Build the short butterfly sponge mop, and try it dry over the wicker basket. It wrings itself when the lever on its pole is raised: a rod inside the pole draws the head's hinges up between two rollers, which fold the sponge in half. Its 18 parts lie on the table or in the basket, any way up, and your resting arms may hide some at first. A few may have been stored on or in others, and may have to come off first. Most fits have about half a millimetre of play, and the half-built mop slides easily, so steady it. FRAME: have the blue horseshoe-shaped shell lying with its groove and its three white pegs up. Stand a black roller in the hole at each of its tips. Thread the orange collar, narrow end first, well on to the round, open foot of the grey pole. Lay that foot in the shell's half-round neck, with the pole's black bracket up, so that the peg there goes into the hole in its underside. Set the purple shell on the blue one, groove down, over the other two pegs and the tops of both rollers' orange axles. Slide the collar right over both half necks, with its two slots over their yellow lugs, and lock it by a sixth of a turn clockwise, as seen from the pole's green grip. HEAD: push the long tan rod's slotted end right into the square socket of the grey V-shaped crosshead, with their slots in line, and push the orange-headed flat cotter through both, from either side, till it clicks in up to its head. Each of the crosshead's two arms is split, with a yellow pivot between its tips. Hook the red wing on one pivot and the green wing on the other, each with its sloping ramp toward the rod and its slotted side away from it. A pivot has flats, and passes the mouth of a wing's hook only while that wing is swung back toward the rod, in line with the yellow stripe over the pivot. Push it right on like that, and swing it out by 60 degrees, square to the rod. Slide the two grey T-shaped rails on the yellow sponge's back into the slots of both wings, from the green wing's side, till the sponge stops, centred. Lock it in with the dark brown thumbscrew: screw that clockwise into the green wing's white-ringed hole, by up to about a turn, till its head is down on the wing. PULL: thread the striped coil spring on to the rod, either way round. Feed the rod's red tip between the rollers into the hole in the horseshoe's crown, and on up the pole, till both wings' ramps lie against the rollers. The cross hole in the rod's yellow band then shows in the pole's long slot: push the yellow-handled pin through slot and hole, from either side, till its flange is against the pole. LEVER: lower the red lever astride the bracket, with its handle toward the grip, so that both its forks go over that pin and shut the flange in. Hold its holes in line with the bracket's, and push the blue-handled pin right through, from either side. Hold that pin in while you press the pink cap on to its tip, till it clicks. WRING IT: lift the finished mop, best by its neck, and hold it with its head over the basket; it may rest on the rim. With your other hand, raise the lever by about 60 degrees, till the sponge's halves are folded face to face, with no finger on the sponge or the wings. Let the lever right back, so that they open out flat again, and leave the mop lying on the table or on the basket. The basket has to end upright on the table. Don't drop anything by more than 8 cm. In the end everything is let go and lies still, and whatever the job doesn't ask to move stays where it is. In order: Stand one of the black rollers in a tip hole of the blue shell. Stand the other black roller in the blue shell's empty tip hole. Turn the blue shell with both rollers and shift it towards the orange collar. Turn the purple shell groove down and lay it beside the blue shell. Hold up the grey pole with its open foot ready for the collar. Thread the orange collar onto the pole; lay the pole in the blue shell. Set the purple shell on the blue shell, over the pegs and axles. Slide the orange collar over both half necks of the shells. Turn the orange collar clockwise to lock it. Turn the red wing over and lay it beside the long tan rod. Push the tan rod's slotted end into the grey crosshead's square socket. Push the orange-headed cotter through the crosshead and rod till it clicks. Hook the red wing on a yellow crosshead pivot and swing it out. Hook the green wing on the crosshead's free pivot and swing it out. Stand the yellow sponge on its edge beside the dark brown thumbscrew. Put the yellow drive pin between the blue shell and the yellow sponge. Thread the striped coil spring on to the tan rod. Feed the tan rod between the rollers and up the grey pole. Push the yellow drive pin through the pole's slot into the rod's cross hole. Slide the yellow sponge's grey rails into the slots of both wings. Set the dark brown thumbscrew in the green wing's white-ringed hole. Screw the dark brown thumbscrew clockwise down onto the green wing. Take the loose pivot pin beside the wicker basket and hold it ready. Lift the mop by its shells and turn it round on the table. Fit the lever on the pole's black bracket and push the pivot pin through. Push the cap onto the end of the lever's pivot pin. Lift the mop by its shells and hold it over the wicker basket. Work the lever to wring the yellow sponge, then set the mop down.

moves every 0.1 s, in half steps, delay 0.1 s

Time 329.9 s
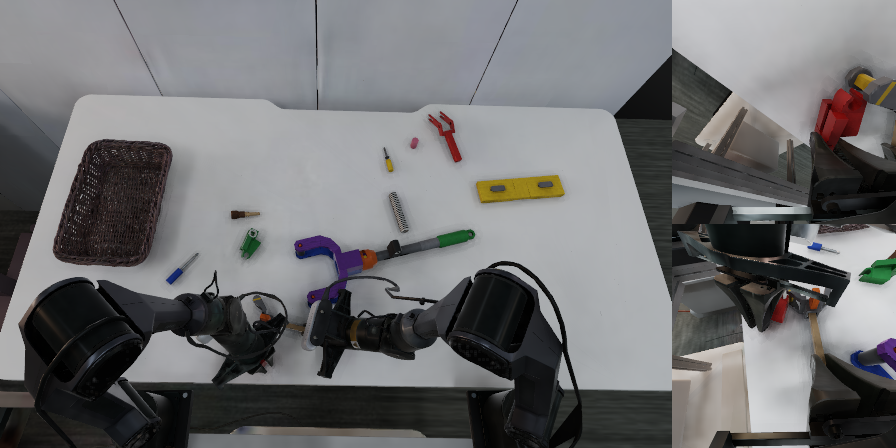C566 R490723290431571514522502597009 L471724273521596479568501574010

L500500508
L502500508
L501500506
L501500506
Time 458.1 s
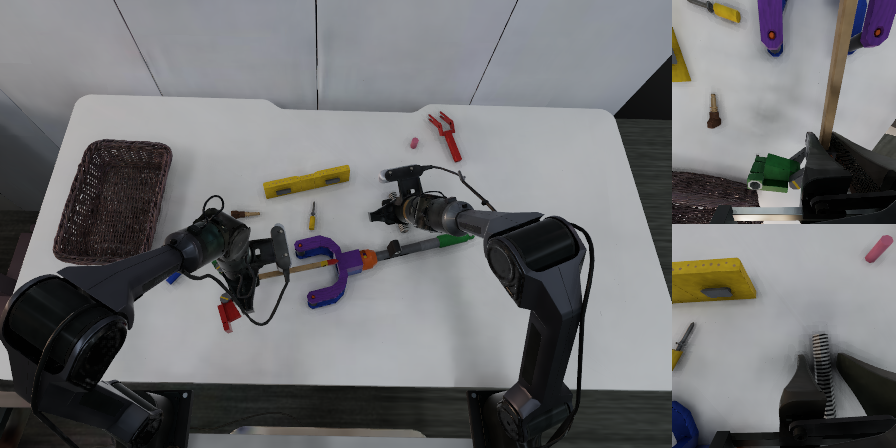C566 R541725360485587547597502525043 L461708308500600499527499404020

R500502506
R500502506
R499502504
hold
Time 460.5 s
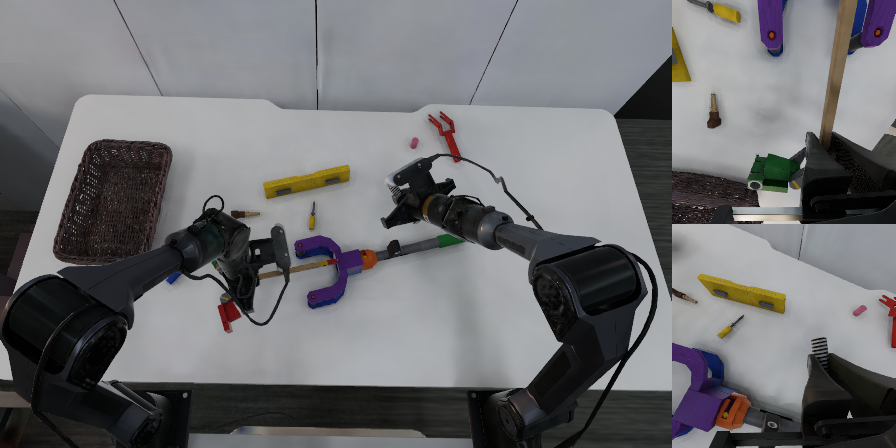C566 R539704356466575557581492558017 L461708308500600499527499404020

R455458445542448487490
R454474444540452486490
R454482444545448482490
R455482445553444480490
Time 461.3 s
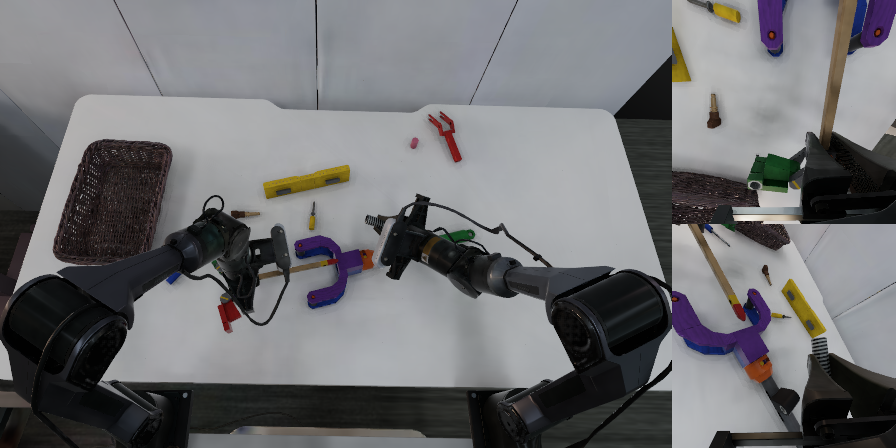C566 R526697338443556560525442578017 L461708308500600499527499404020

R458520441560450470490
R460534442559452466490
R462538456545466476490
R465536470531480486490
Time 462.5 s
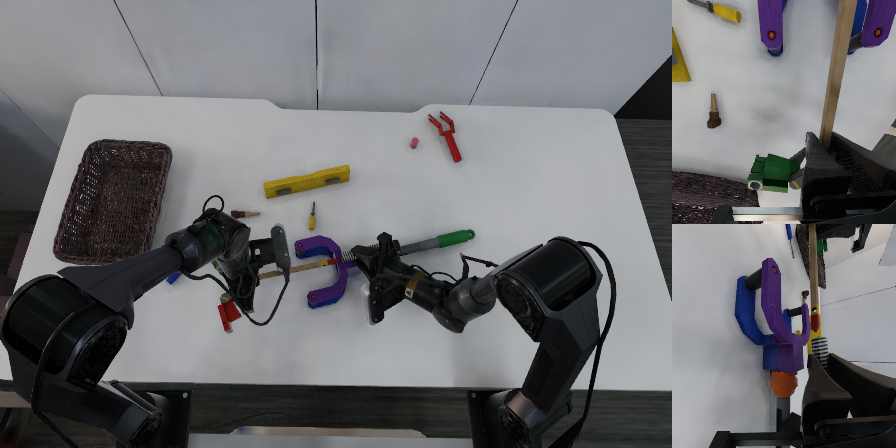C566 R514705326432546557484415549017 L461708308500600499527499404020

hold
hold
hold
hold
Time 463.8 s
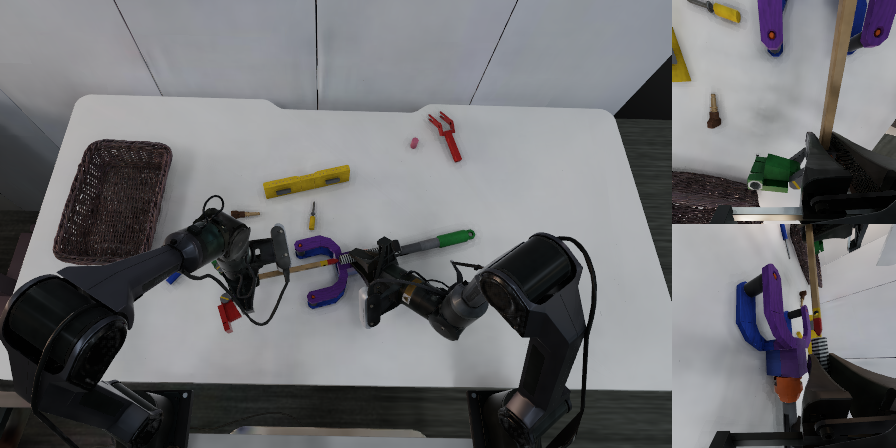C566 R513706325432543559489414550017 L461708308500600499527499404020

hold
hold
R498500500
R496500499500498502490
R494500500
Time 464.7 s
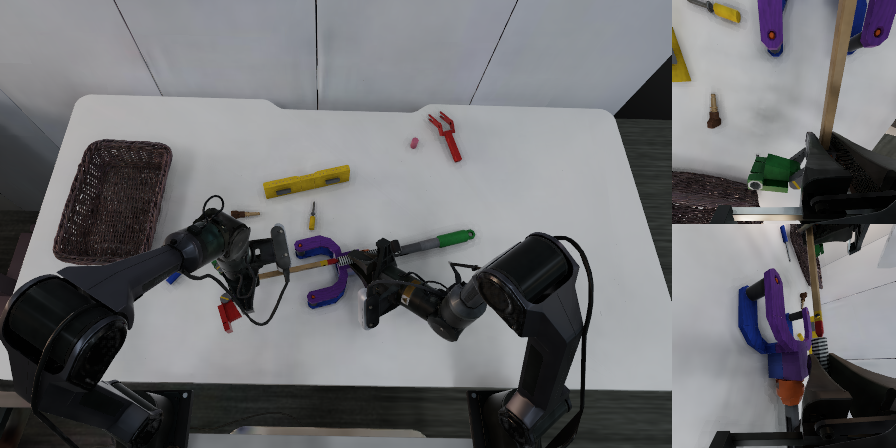C566 R512706324431543558490415551017 L461708308500600499527499404020

R482496503
R482496503
R482498503
R484498502
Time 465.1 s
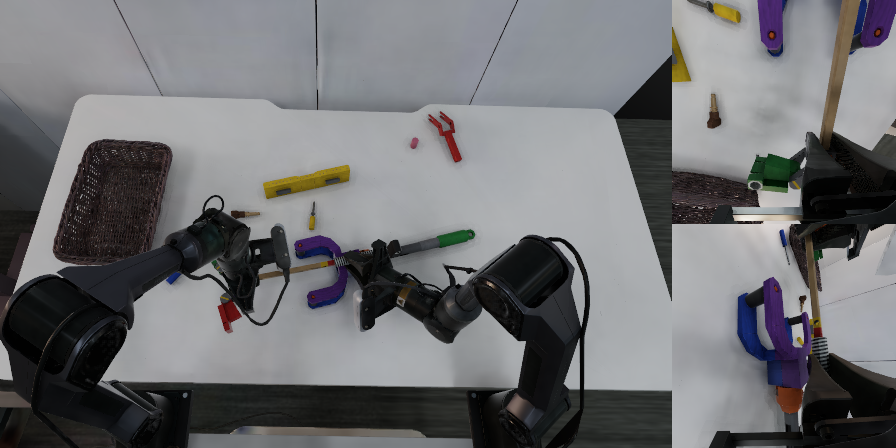C566 R510706323431542559490414550017 L461708308500600499527499404020

R484500502
R484500502
R483500504
R486500503
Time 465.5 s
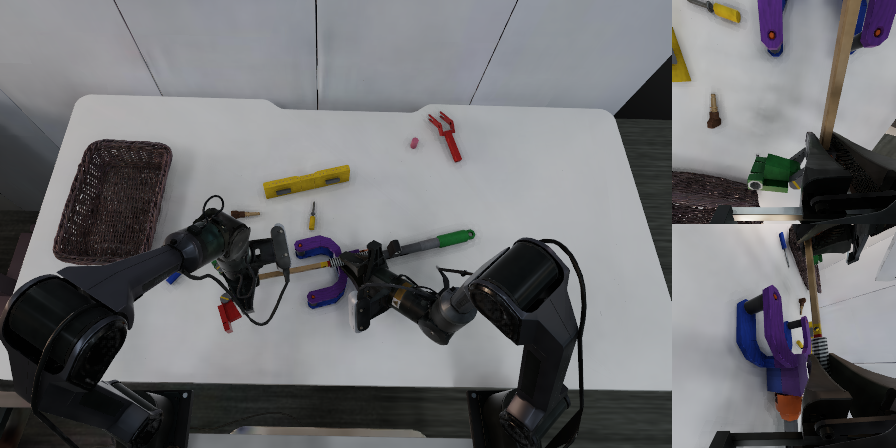C566 R508705322431542559490414550017 L461708308500600499527499404020

R491502504
R495502505
R497500505
R497500505
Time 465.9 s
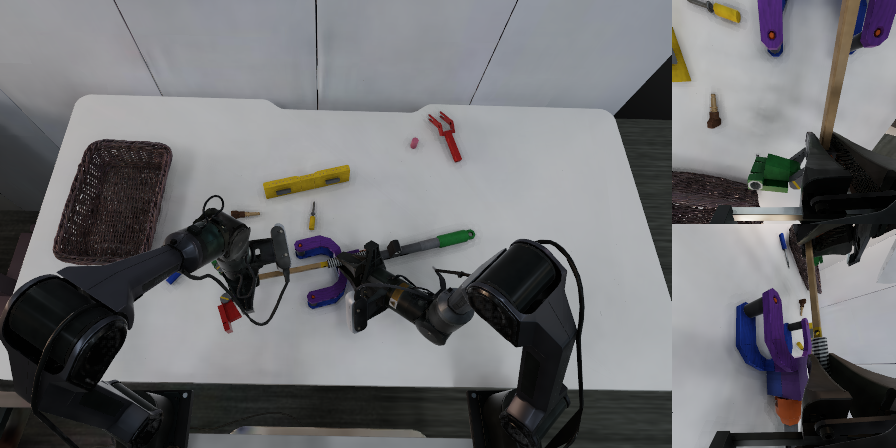C566 R507706322431542559490414550017 L461708308500600499527499404020

R497500505
R497500505
R499500502
hold
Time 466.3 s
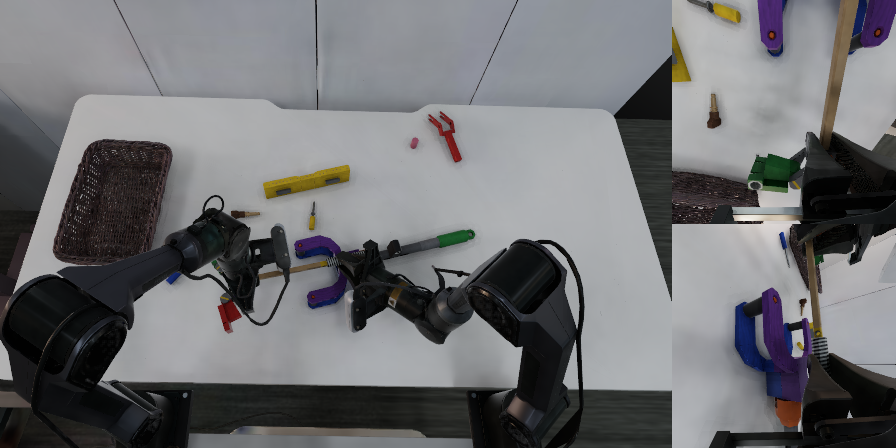C566 R507706323431543559490414550017 L461708308500600499527499404020

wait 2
R481498497
R461496492
R447496487
R444498483
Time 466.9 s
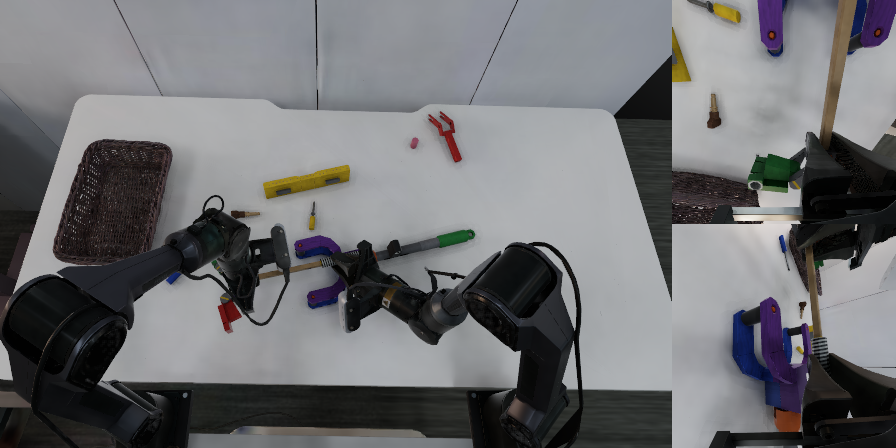C566 R503705322431542559490414550017 L461708308500600499527499404020

R445500485
R445500485
R462500489
R466500490
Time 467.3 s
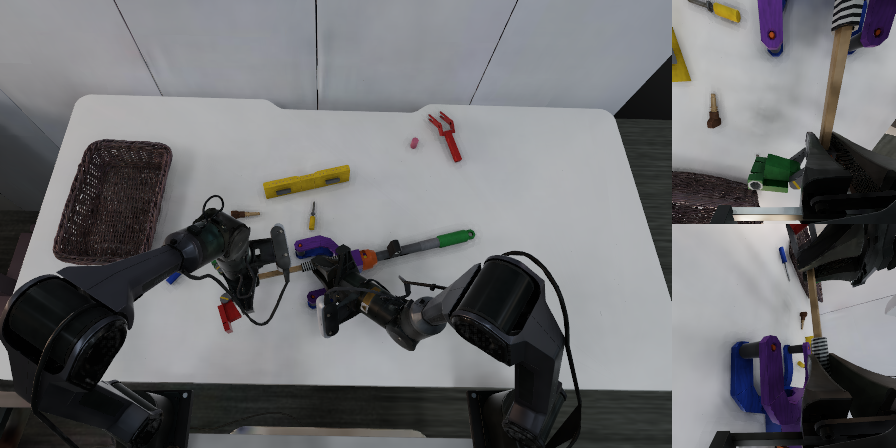C566 R493705320431543559490414551017 L461708308500600499527499404020

R467500492
R465498491
R476498494
R480498495
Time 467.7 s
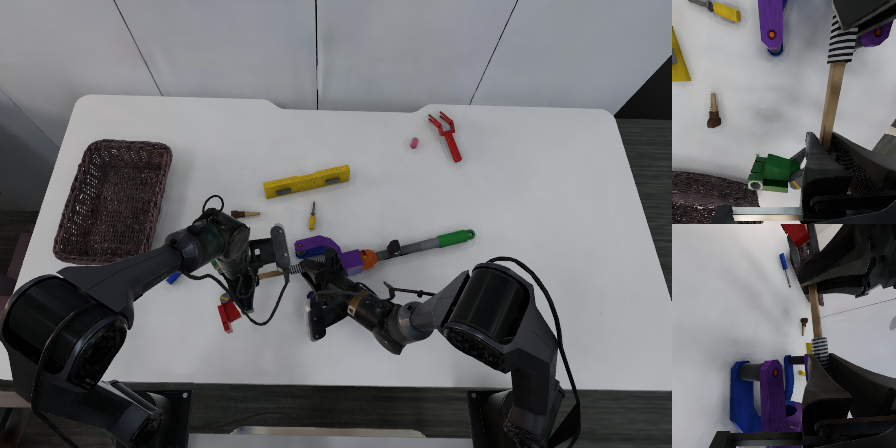C566 R488705318431543559490414551017 L461708308500600499527499404020

R480500495
R480498495
R480498495
R480498495
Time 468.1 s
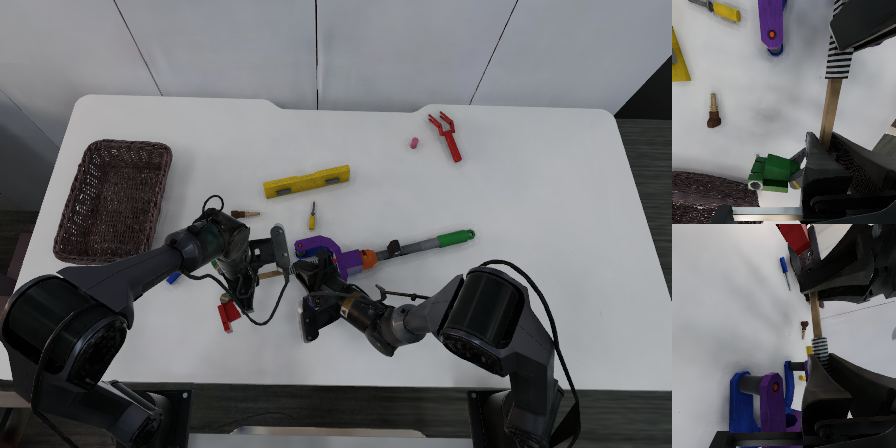C566 R485705318431543559490414551017 L461708308500600499527499404020

R480498493
R484498494
R491500496
R496500499
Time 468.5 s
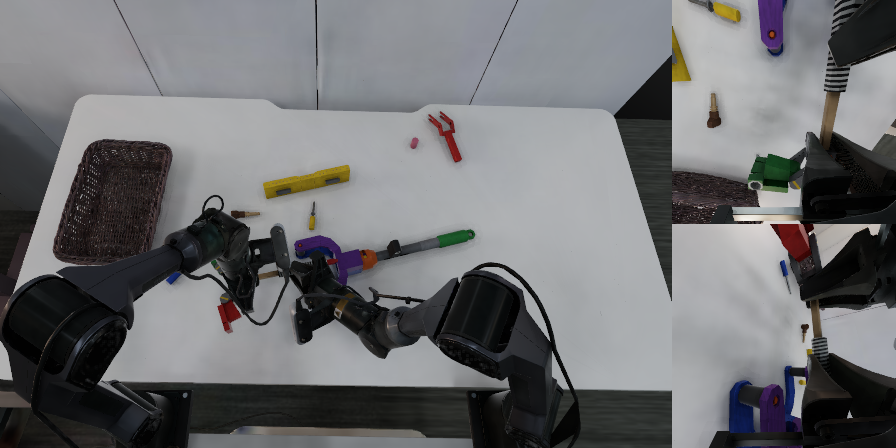C566 R483705317432543559490415551017 L460708308500600499527499404020

R496500499
hold
hold
hold
hold
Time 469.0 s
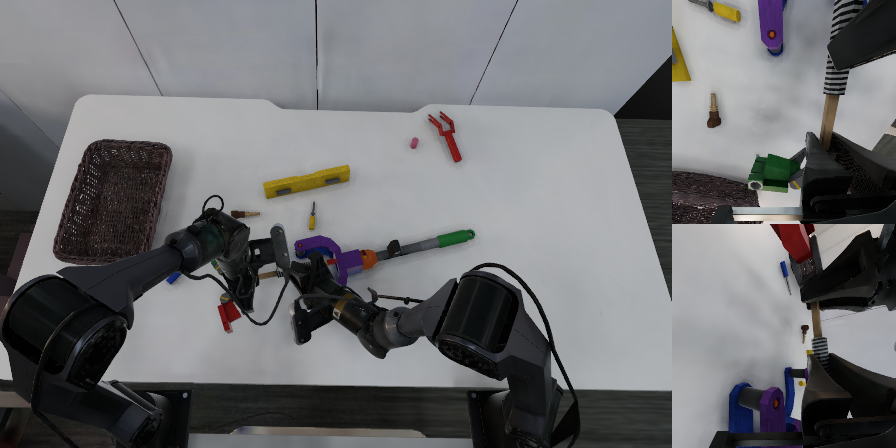C566 R482705317431543559490414550017 L460708308500600499527499404020

hold
R500498500500500502517
R500498500500500502517
R500498500500500502512
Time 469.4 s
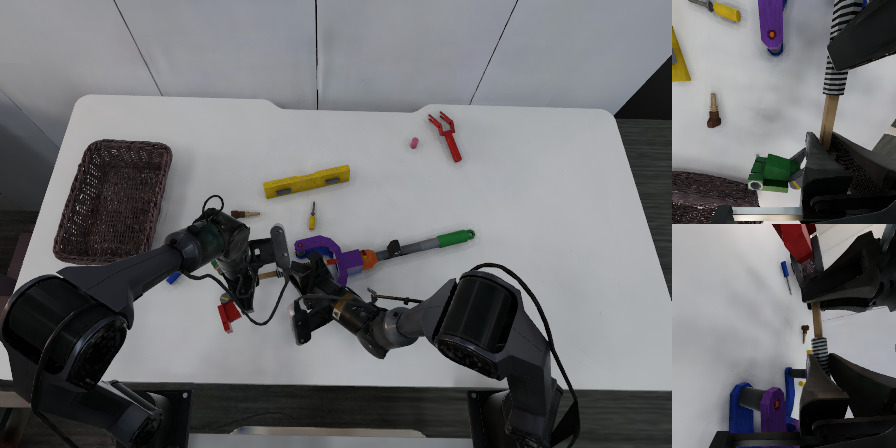C566 R482705317431543559489414550026 L461708308500600499527499404020

hold
hold
hold
hold
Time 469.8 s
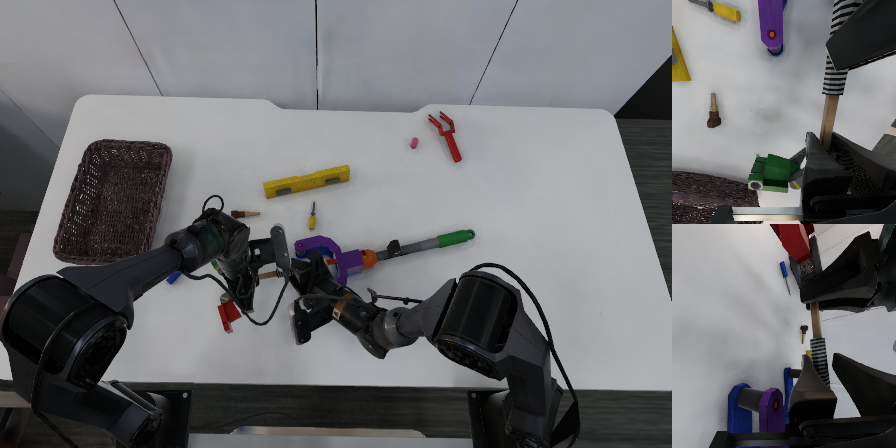C566 R482704317431542559490414550032 L461708308500600499527499404020

hold
hold
hold
R519492485
R536482470
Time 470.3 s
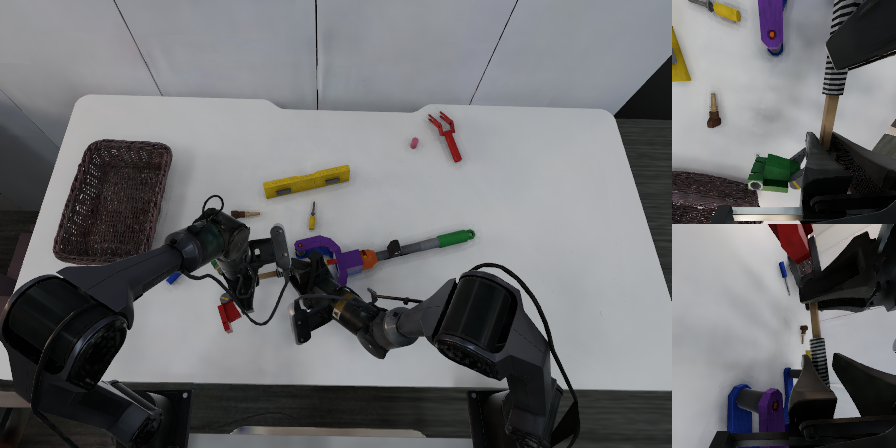C566 R482705317431542559490414550032 L461708308500600499527499404020

R556468475482512509515
R565456489466524519515
R570458509447536526507
R573470518437542527500
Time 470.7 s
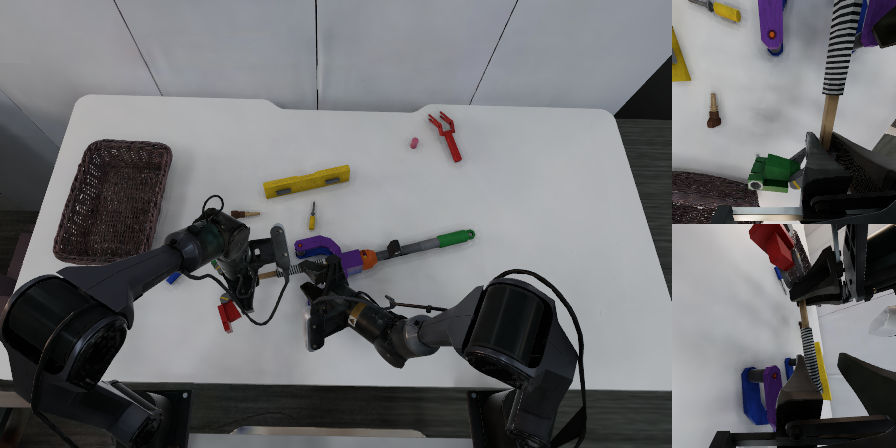C566 R492698313433545559502422562047 L461708308500600499527499404020

R574480524433546528500
R572488525431548528500
R571496521433550528500
R571500519433552528500
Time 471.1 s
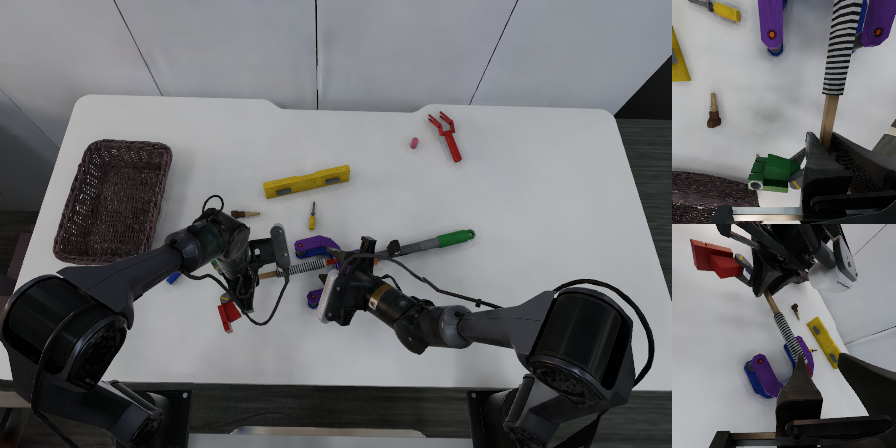C566 R502695317439554558529447580047 L461708308500600499527499404020

R567500520435554527500
R565500520437554527500
R561498521439554528500
R559498522439556528500
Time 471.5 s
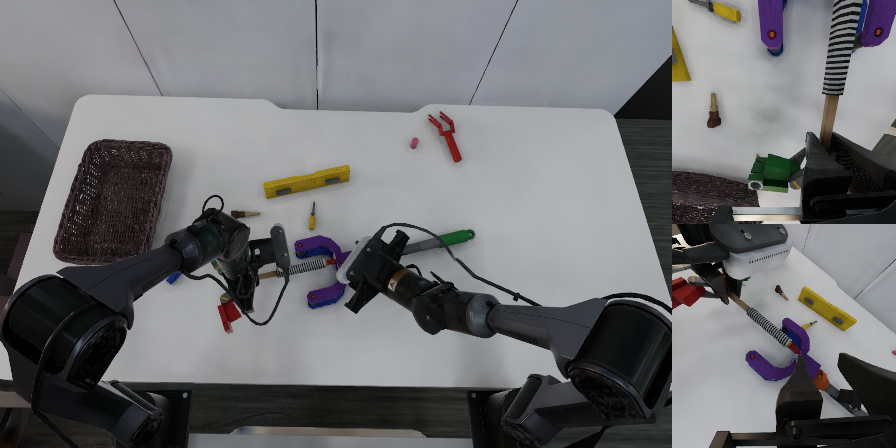C566 R514696321448566555560483578047 L461708308500600499527499404020

R559498520441558528500
R558496518443558527500
R556496519443558527500
R556494517443560527500
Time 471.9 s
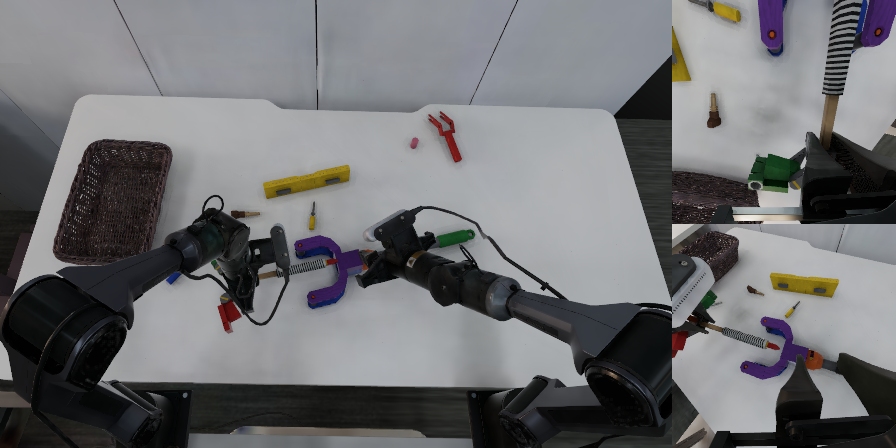C566 R524697324455576548583516553047 L461708308500600499527499404020

R556494517445560527500
R557494514446558524500
R555496515448558522500
R553498515446560524500
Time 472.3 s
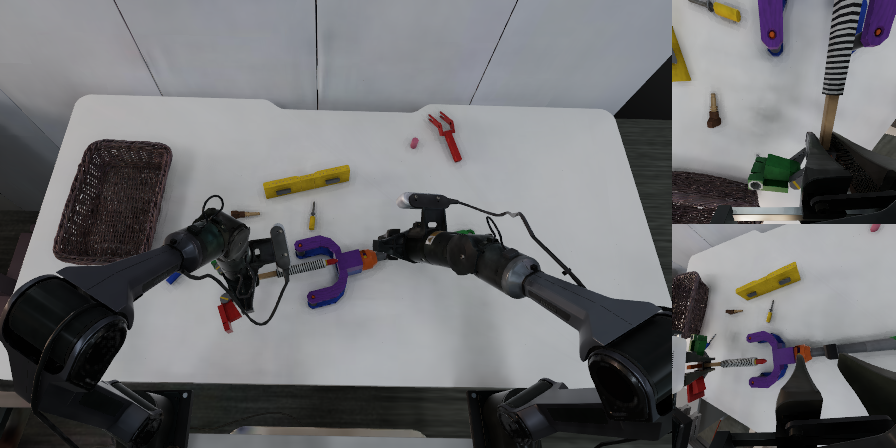C566 R533697327460583539591539512047 L461708308500600499527499404020

R553504513444560523500
R554508511441558521500
R552512509440558522500
R550516508440558522500
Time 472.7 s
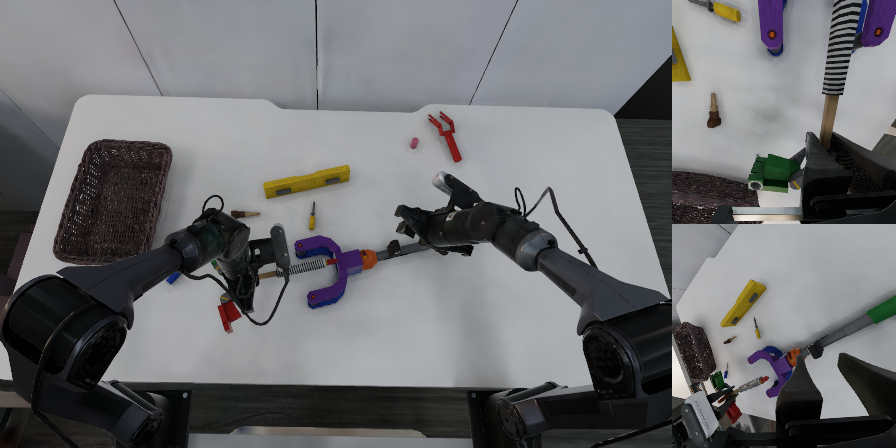C566 R542697330462588529582547466047 L461708308500600499527499404020

R547524506437556520500
R547530505435556519500
R545538505433554519500
R544542501430552518500
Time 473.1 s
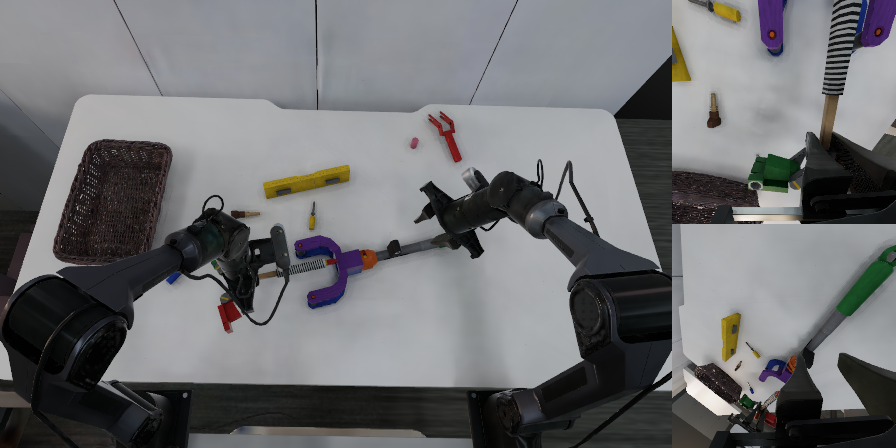C566 R550701334460591513558536427047 L461708308500600499527499404020

R542548502430552518500
R542550502430552518500
R524530498452534512500
R508510492473516509500
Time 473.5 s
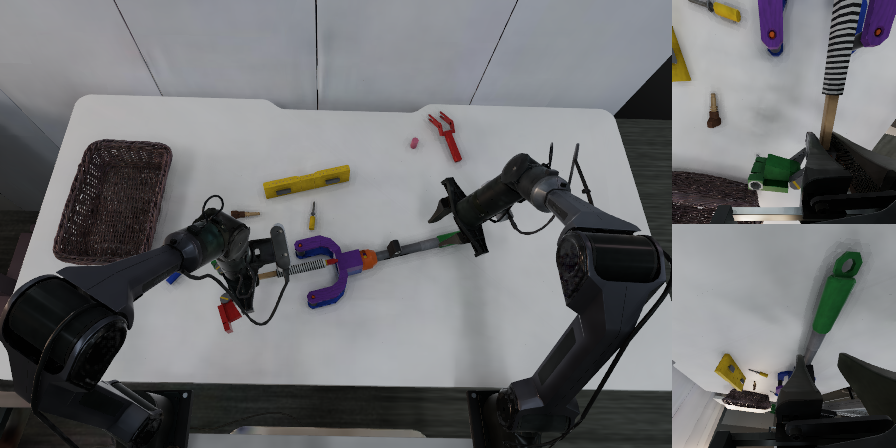C566 R558710336454589494530509405047 L461708308500600499527499404020

R498494490489502505500
R496490491495498505500
R496492491495498505500
R496492491495498505500
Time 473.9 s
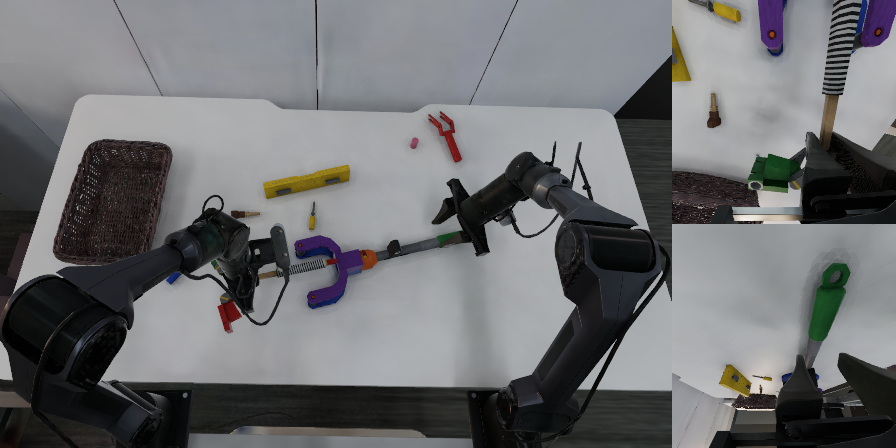C566 R559711336453587491525503403047 L461708308500600499527499404020

R494494493
R497496497
hold
hold
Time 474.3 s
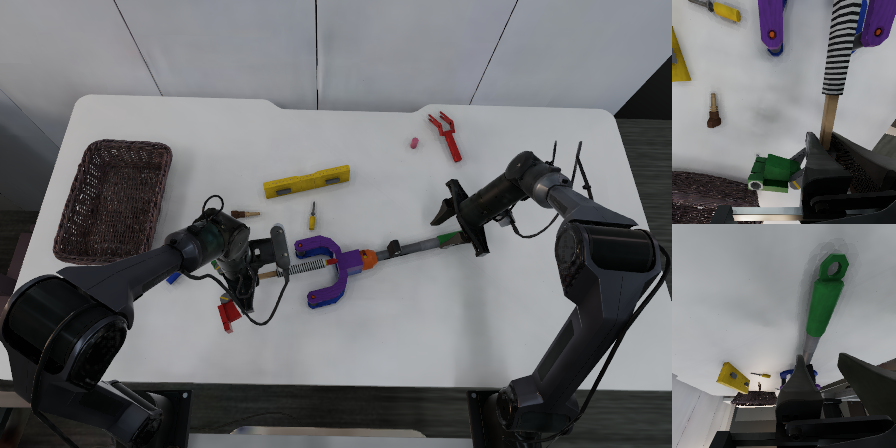C566 R558710335451586489525502403047 L461708308500600499527499404020

hold
hold
R491522498502498501500
R484538496
R482544494505500503500
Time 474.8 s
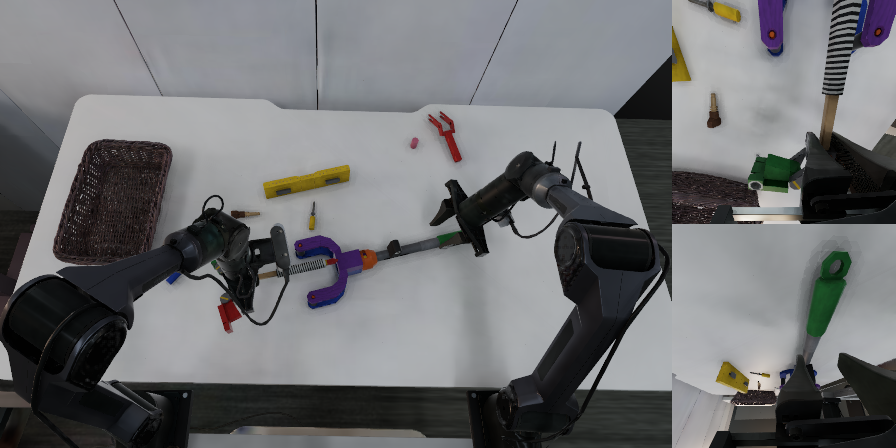C566 R557711335450586488526502403047 L461708308500600499527499404020

R482544494
R483538496
R483532498
R487524497
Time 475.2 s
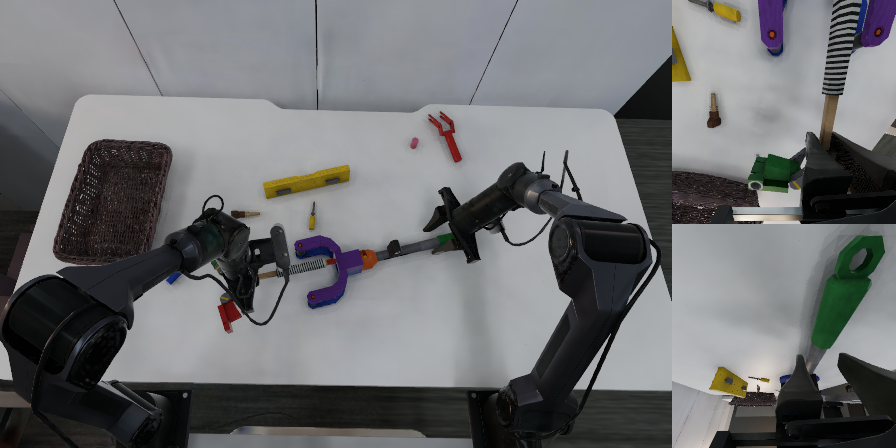C566 R555717334449585489526504403047 L461708308500600499527499404020

R489522497
R491522496
R490522494
R490522494
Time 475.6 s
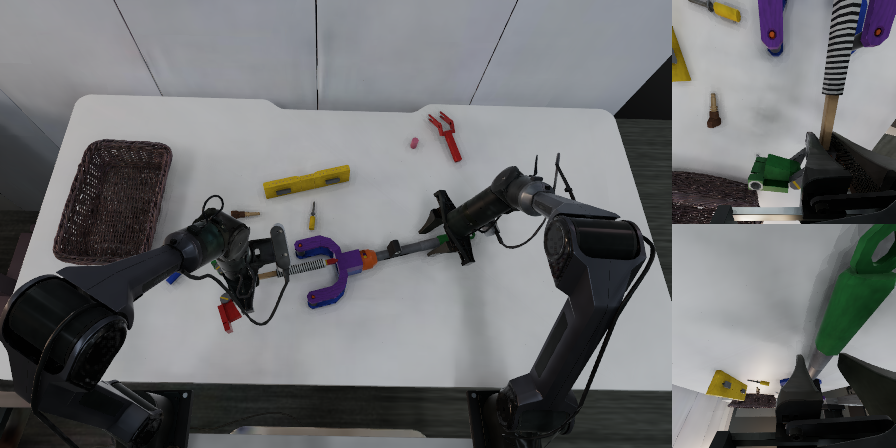C566 R553720334448585490526504403047 L461708308500600499527499404020

R488522495
R493516496
R495512497
R497508497
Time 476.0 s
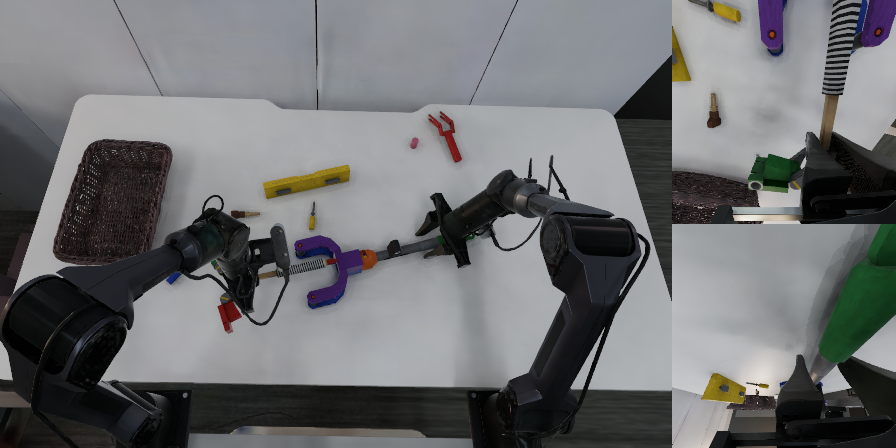C566 R552722334448585490526504403047 L461708308500600499527499404020

R499508496
R499506496
R499506496
R500506498
hold
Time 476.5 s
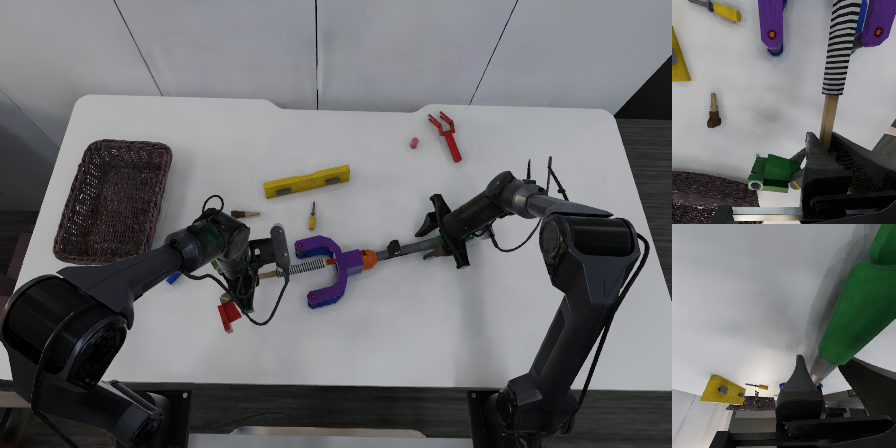C566 R552723333449585490526504403047 L461708308500600499527499404020

hold
hold
R500500498498498500460
R500500500500498500460
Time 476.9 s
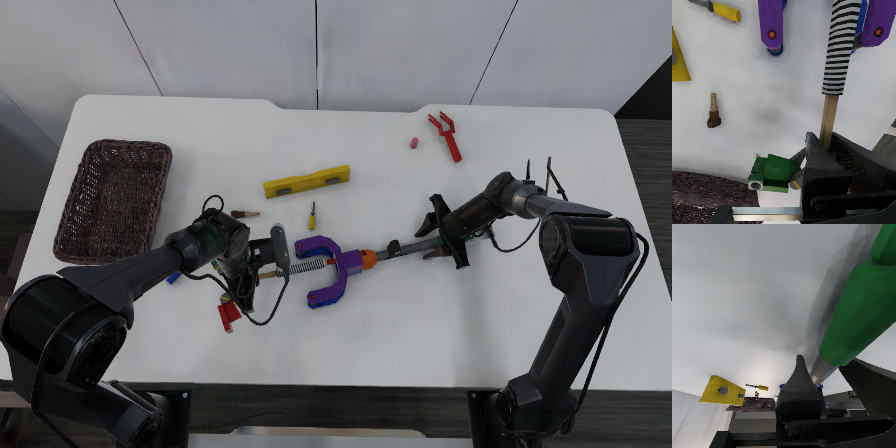C566 R552723333449586490526504403032 L461708308500600499527499404020

R500500500500498500468
R500498500500498500480
R500498500500498500480
R500498500500498500480
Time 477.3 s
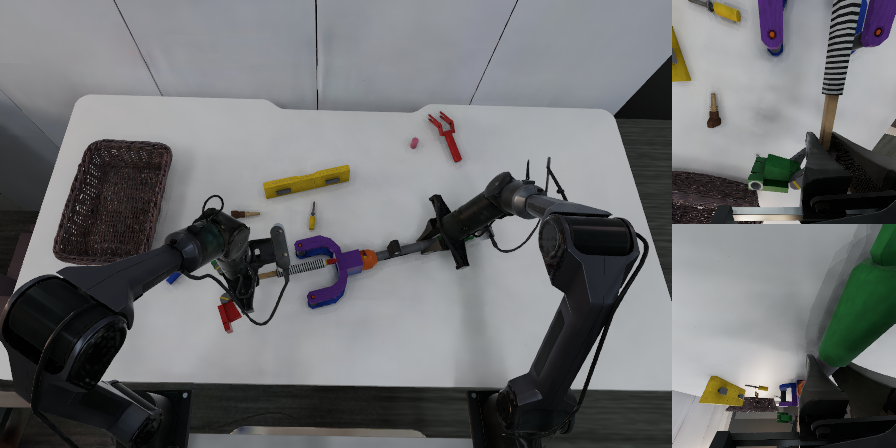C566 R552723333449586490526504403021 L461708308500600499527499404020

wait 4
L487528499502498500490
L479550497
L476558496501498498490
L478560493
L483554492500502498490
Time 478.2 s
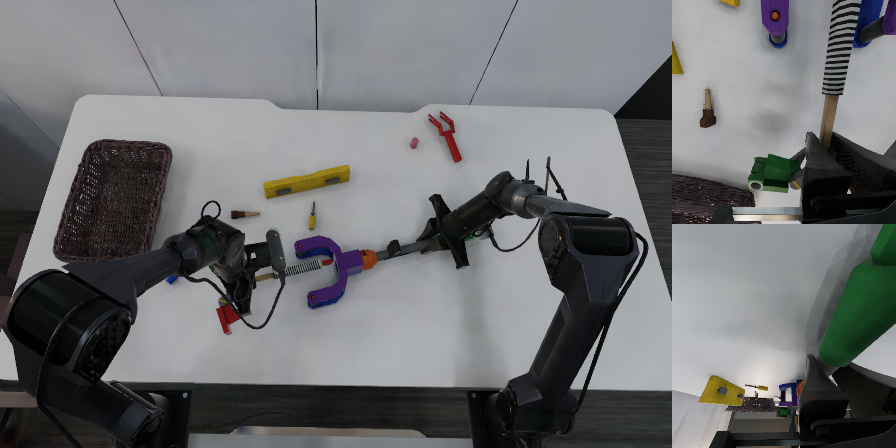C566 R552723334449586490526504404021 L458714308501600501529501404020

L488548493
L490540492
L492534492500500500490
L492526492
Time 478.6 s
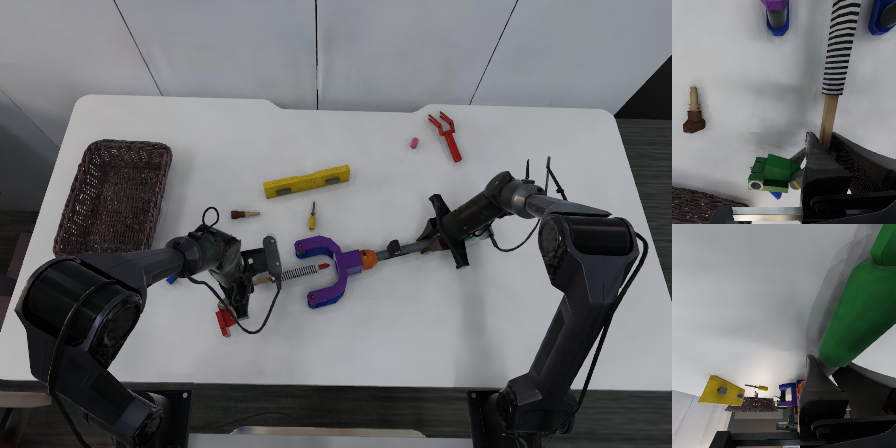C566 R552723334449586490526504404021 L457720308503600502528501404020

L500518492
L505514495
L511512495
L514510498
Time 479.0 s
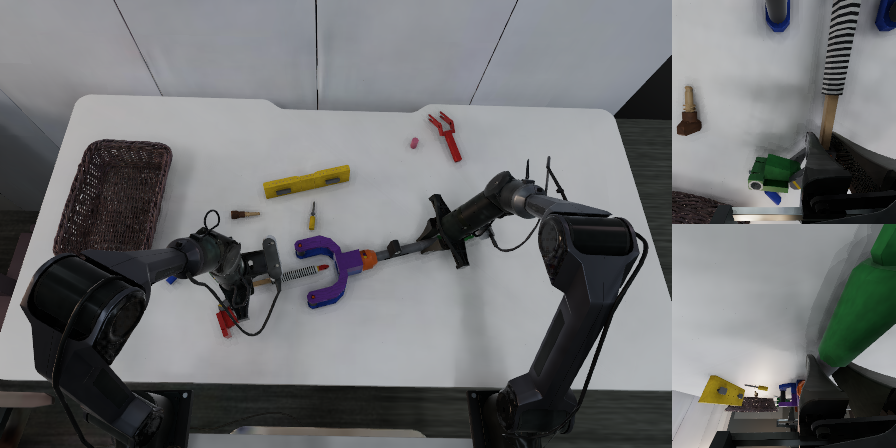C566 R552723334449586490526504404021 L457722308503600502529502404020

L515508500
L508508498
L503508495
L501506496
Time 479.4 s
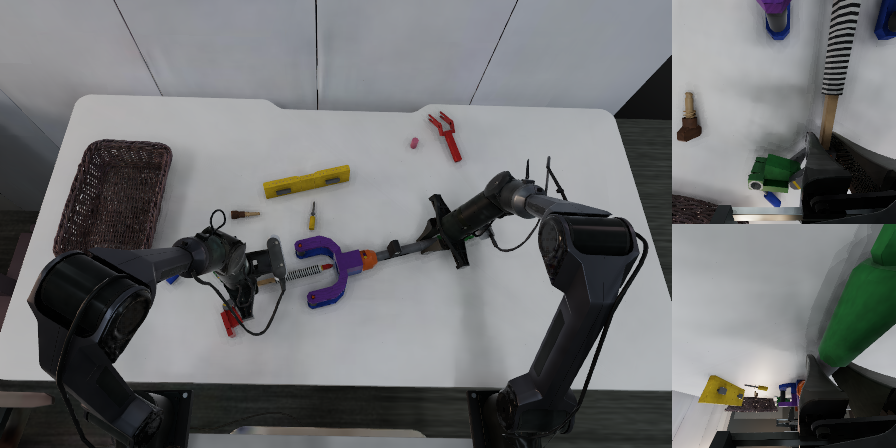C566 R552723334449586490526504404021 L459722309503600503529502404020

L501506496
L501506496
L499506496
L499504496
hold
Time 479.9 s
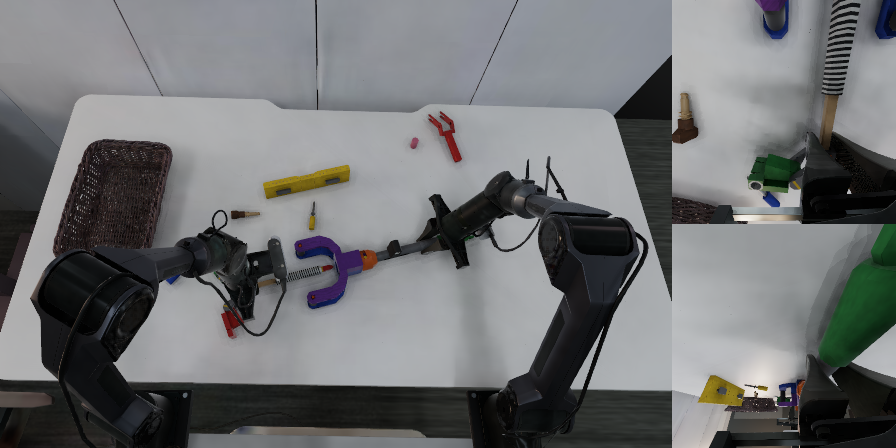C566 R552723333449586490526504404021 L459723308502600502529501404020

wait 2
L508502500
L517502502501500498490
L524500506
L530498511
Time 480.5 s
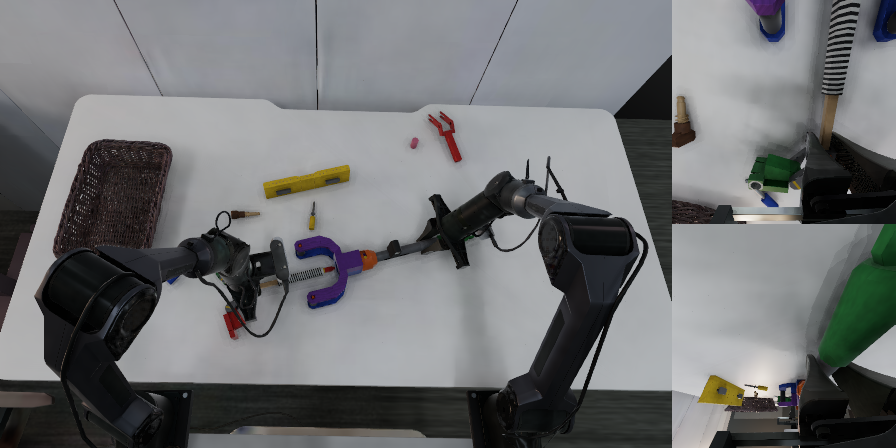C566 R552723333449586490526504404021 L460723308502600501528501404020

L534498512
L534498510
L531498509
L529500507
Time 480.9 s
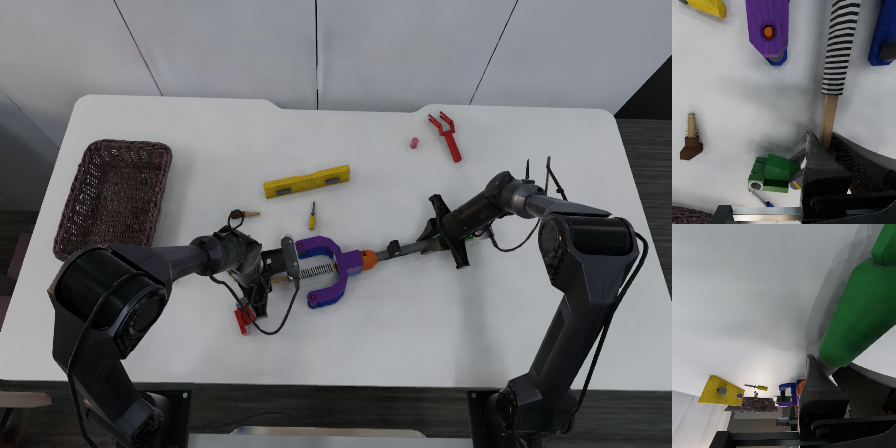C566 R552723333449586490526504404021 L466723310504600503528502404020

L526500506
L524498506
L522498505
L522498507
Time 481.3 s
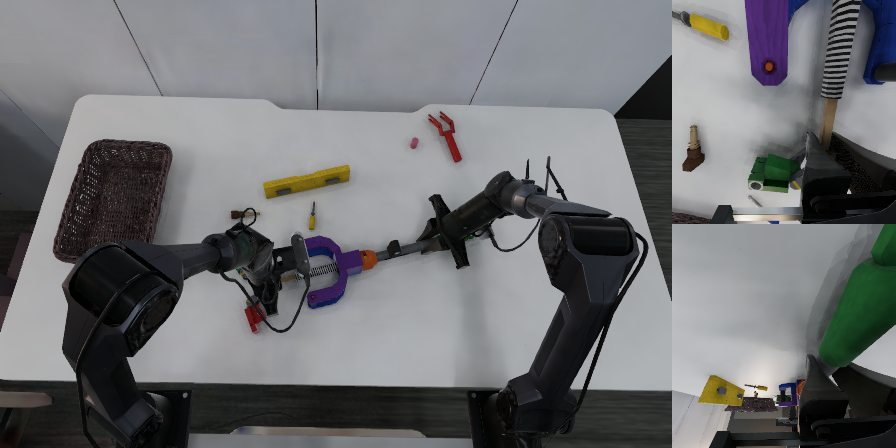C566 R552723333449586490526504404021 L470724311504600503529502404020

L522498507
L524498506
L516498504
L514498505
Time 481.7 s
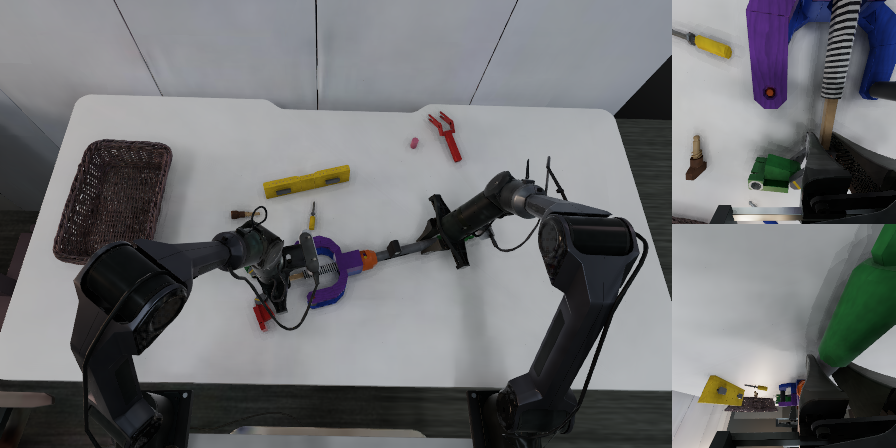C566 R552723333449586490526504404021 L474724312504600503529501404020

L511498503
L512498505
L514498505
L516498506
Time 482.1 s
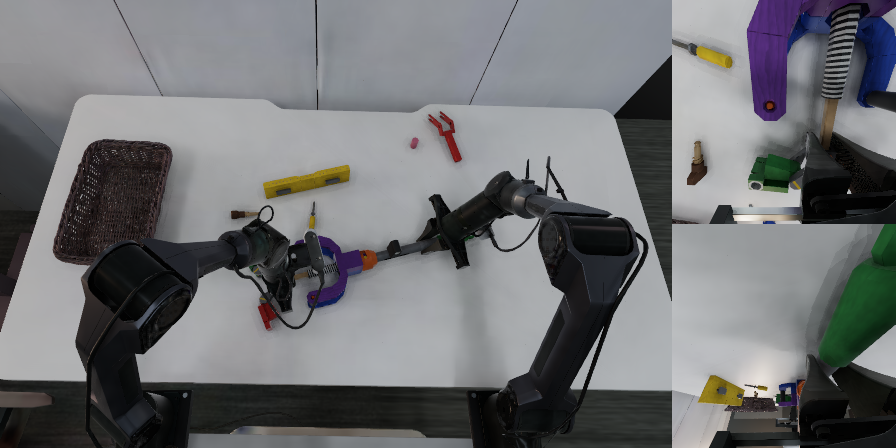C566 R552723333449586490526504404021 L477724313504600502529501404020

L516498504
L509498504
L502498501
hold
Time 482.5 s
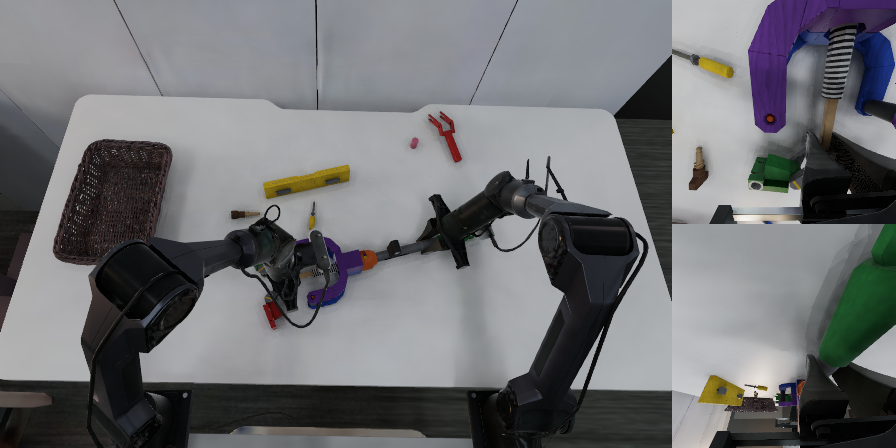C566 R552723333449586490526504404021 L479724313504600502530501404020

hold
hold
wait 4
L516498504
L531498509
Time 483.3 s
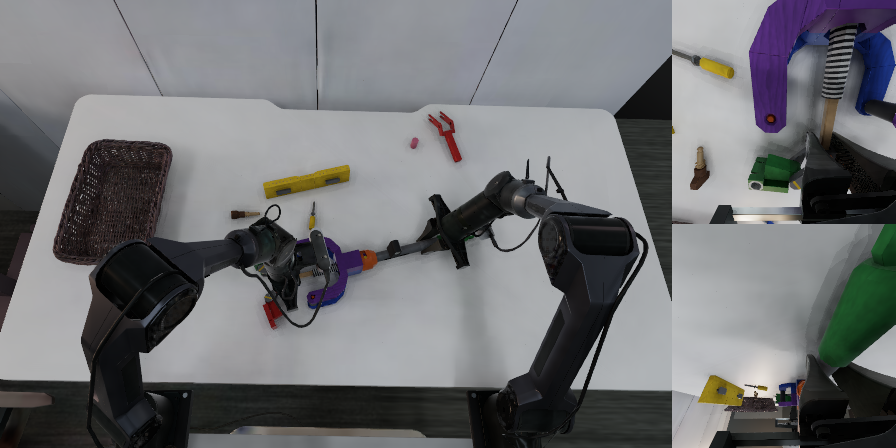C566 R552723333449586490526504404021 L479724313503600502529501404020

L540498512
L549498514
L557496520503500495490
R492500500 L561494521504502493490
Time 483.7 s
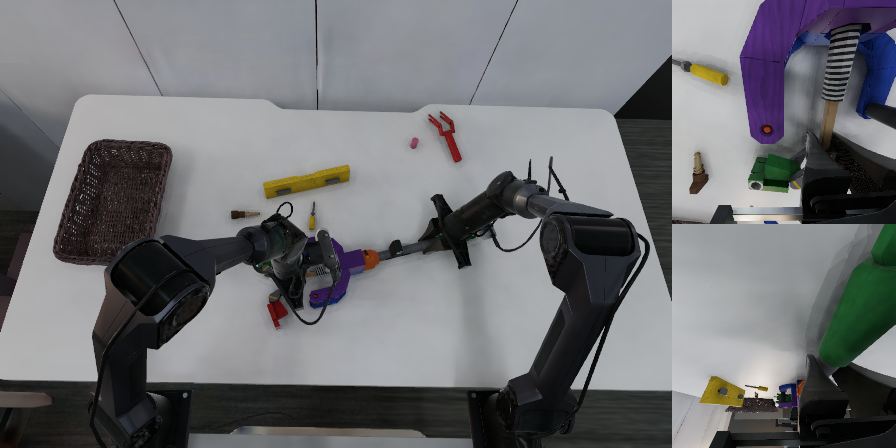C566 R553723334450586490526504403021 L481724313498600498529499404021

R489500499 L564494523508502490490
R487500497 L566492524509500487490
R486502495 L571492525513500484490
R484502496 L573490527514500482490
